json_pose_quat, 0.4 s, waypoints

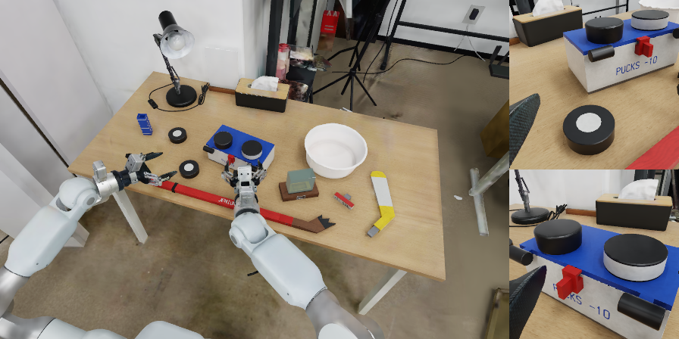R 651 39 144, 92 34 -18, 35 -94 -1, 99. L 584 283 131, 78 -58 -22, -60 -80 0, 99. Camera 30 -184 952, 58 17 -79, 28 -96 0
{"right": {"position": [0.651, 0.039, 0.144], "rotation": [0.116, -0.757, -0.135, -0.629], "gripper": 0.099}, "left": {"position": [0.584, 0.283, 0.131], "rotation": [0.196, 0.741, -0.246, 0.594], "gripper": 0.099}}

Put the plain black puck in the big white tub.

{"right": {"position": [0.711, 0.130, 0.152], "rotation": [0.097, -0.786, -0.129, -0.597]}, "left": {"rotation": [0.195, 0.741, -0.245, 0.594]}}
